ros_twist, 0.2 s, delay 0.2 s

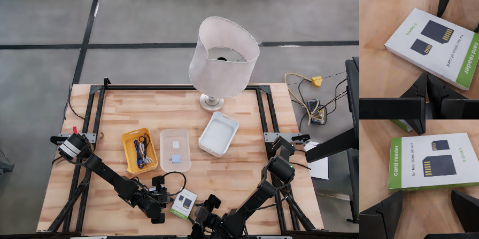R -270 -55 12, 33 62 -71, 87 -50 -3, 55. L -220 48 17, 2 -68 -73, -100 -4 2, 0. Camera -313 4 1036, 43 0 -90, 0 -100 0

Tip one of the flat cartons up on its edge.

right_twist: {linear: {x: 0.000, y: -0.002, z: -0.004}, angular: {x: 0.01, y: -0.01, z: 0.02}}
right_gripper: {position: 0.056}
left_twist: {linear: {x: -0.007, y: -0.013, z: -0.003}, angular: {x: 0.00, y: 0.00, z: 0.00}}
left_gripper: {position: 0.000}
